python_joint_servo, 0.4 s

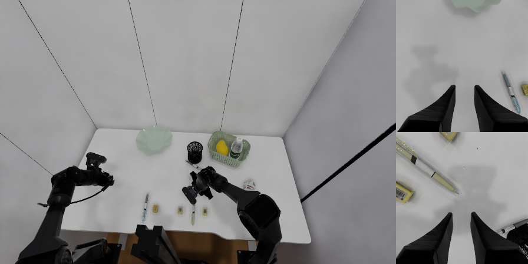R joints 39 105 -65 1 42 -93, 286 -66 70, 14 14 -98, 72 66 20, 24. L joints 19 65 -47 -20 53 42, 265 329 190, 45 -12 -89, -26 -97 0, 24. Camera -83 -67 965, 63 2 -78, 5 -100 2
right.servo_j([0.685, 1.837, -1.128, 0.012, 0.738, -1.632])
right.gripper.move(0.024)
left.servo_j([0.332, 1.126, -0.827, -0.351, 0.933, 0.736])
left.gripper.move(0.024)

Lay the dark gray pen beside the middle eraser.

right.servo_j([0.431, 1.938, -1.276, 0.356, 0.693, -1.314])
right.gripper.move(0.025)
left.gripper.move(0.025)
